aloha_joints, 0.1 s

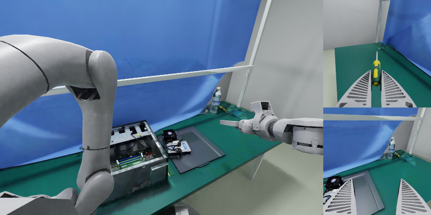R joints -93 -28 28 -141 63 -74 -24, 316 -349 288, 88 2 -47, 1 -100 -2, 119. L joints -20 -7 175 -134 34 -47 -61, -45 520 174, 13 89 -44, 99 -9 11, 25. Base. Camera -242 24 655, 89 -1 -45, -1 -100 0
[-0.350, -0.128, 3.048, -2.346, 0.592, -0.813, -1.058, 0.21, -1.627, -0.494, 0.488, -2.458, 1.097, -1.285, -0.420, 0.99, 0.000, 0.000, 0.000]

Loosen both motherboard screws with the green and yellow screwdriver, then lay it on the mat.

[-0.246, -0.090, 3.057, -2.235, 0.616, -0.876, -1.058, 0.00, -1.627, -0.494, 0.488, -2.458, 1.097, -1.285, -0.420, 0.99, 0.000, 0.000, -0.001]
